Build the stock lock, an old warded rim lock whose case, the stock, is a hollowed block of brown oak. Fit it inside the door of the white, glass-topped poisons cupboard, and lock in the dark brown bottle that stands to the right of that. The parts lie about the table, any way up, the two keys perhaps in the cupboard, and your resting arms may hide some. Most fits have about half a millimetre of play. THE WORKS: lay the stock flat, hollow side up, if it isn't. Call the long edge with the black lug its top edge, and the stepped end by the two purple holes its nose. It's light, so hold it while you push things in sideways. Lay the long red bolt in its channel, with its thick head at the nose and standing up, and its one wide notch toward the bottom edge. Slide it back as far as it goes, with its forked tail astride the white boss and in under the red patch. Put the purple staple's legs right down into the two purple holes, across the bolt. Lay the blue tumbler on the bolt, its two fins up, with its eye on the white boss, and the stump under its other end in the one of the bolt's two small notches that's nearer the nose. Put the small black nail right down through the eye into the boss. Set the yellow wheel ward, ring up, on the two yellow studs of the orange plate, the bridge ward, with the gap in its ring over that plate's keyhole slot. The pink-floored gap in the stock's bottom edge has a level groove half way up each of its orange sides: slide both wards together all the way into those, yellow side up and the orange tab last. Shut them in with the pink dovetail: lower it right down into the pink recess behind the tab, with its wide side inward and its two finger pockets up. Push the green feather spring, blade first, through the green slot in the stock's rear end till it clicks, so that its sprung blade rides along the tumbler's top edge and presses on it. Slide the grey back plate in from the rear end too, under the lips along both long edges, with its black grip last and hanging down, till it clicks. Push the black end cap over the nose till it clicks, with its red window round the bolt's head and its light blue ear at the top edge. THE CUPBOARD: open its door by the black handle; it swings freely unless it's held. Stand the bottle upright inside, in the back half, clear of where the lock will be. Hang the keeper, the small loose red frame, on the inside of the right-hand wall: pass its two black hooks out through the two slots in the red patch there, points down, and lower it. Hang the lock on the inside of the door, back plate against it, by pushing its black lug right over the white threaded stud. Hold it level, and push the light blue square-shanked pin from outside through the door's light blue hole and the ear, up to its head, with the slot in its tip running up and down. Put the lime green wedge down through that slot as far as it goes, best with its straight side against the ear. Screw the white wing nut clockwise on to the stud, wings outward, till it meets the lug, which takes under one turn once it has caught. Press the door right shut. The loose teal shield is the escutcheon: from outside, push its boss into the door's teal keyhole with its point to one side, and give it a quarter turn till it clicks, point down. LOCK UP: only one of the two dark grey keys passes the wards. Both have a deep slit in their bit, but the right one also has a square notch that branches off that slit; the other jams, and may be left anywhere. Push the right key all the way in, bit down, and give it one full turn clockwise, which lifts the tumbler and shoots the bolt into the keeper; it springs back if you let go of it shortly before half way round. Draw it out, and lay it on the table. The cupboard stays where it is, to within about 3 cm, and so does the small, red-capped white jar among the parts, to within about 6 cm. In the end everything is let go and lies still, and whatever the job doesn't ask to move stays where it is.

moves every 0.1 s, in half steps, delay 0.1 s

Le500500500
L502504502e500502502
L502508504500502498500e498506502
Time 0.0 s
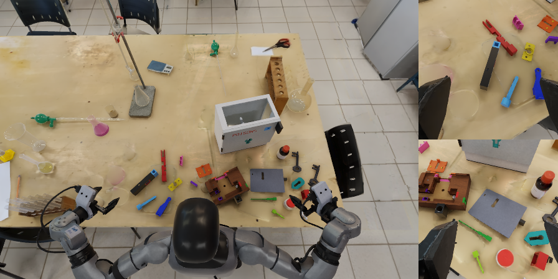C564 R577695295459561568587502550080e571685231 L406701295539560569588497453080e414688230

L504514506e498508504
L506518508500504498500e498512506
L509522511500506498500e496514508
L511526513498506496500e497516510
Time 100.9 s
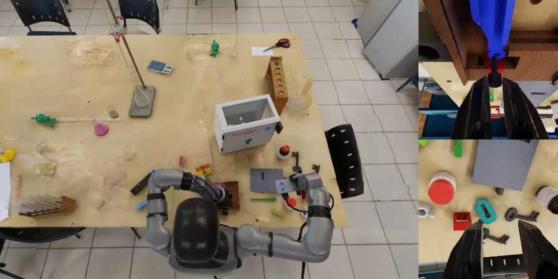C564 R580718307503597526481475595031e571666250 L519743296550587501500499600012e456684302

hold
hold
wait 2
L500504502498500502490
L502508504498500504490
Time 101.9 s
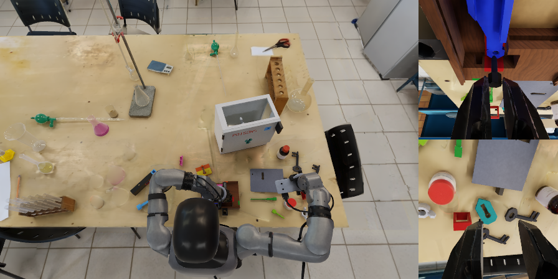C564 R580718307503597526481475595031e571666250 L520744297549587500499500600012e457685302

L498514502
L498514502
L498512500
L498512500
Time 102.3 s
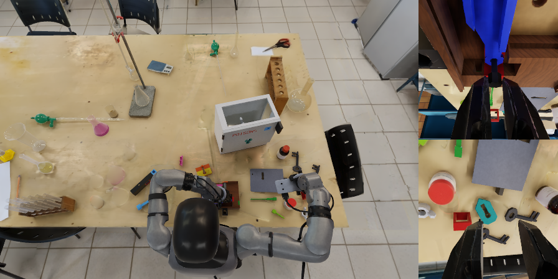C564 R580718307503597526481475595031e571666250 L520746297549587501499500600012e457687302

L498514500
L498514500
L500514500
L500514500
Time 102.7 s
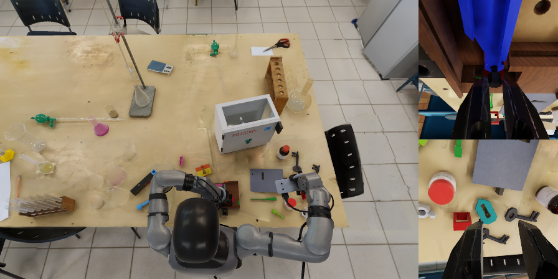C564 R580718307503597526481475595031e571666250 L520748297549587501499500600012e458688302

L500512500
L500506500
hold
hold
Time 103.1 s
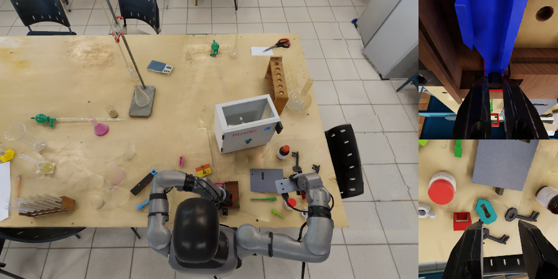C564 R580718307503597526481475595031e571666250 L520750297549587501499500600012e458689302

hold
L500502500500500500514
L500500500498500500507
L500500500498500500505
hold
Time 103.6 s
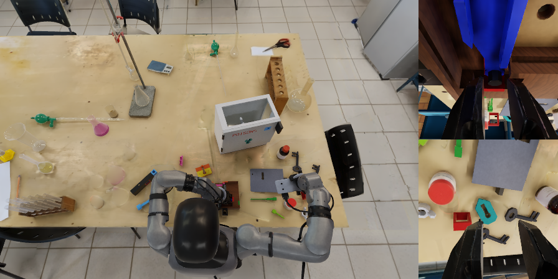C564 R580718307503597526481475595031e571666250 L520750297549587500499500600020e458689302

hold
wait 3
R457512519498472500495 L496494500
R414526535494446500495 L494490500
R383534547494428498500 L484470501
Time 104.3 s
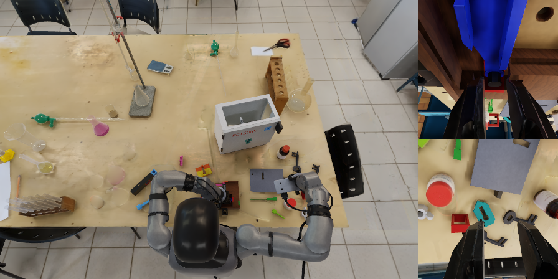C564 R577719308500597525474476593028e571667252 L520750297549587500499501600019e457688302

R379532547496428496500 L476450499
R379530547498428494500 L452442507494482498500
R379528547500428492500 L434446510486464497500
R384526545501430490500 L417456513478444497500
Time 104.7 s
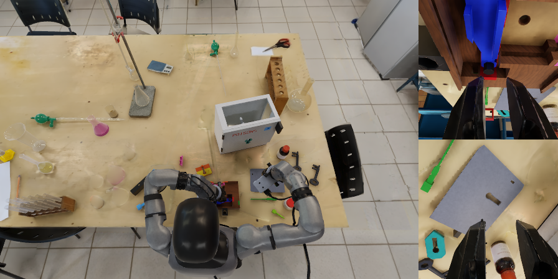C564 R554726317492598518435481574027e570670266 L513743299549587502491502600019e450684301

R384526545503432490500 L413464511476438497500
R386524545505436488500 L410472509474432498500
R384524545507436488500 L410478509472430498500
R388522545511438487500 L412480507472430496500
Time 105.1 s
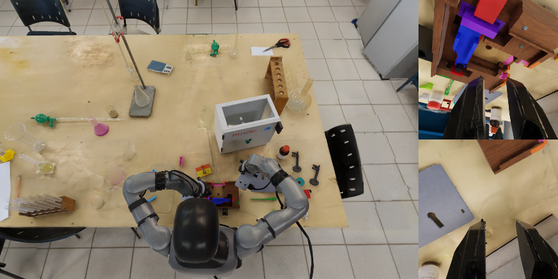C564 R532733324489599513409485539027e563676282 L496737304546588512453513587019e433681294

R386522545513438487500 L410482507474428496500
R384520543517438487500 L410482507476428495500
R384522543519438485500 L410484507476428495500
R388524541523440485500 L410486505476426495500
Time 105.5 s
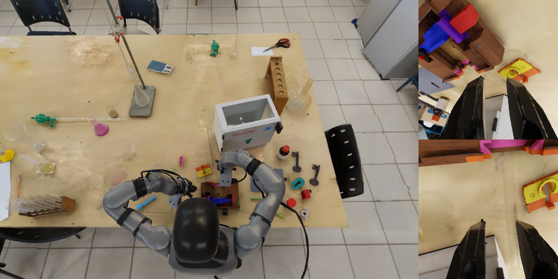C564 R509739330490598514401489500027e547681296 L479733307541589520420524556019e421678282

R386524541525440484500 L408486508476426495500
R428520538521460487500 L410486505476426495500
R456520531515474489500 L406484510478424495500
R494510526512490493500 L408482510482424495500
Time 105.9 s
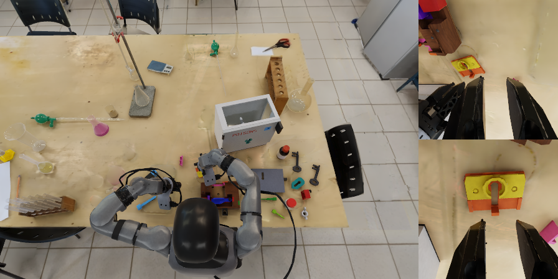C564 R490745334489597520405496468027e529684301 L462730309531592526405529512019e415676269

R495502518510494495500 L409480512484424493500
R501494514508496496500 L407478512486424493500
R501492510506498496500 L405478512486422493500
R500490508506498498500 L405476512485422491500
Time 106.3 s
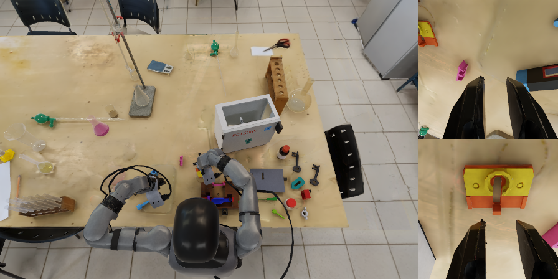C564 R489747336490597523406499466027e525685301 L444727311519594529411529466019e413676260

R500490508506498498500 L405476512487422491500
R500490508506498498500 L402476510489422491500
R502492506 L400476508489420491500
R502496504 L408476508491426490500
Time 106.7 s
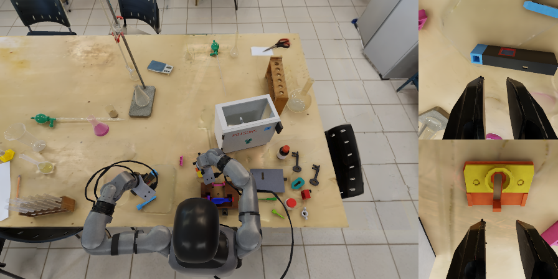C564 R489746336491597524406499466027e525685301 L427724313508596528437526427019e413675255

R502498502 L416478507493432490500
L448484503498458492500
L476490501500478496500
L498496502500494496500
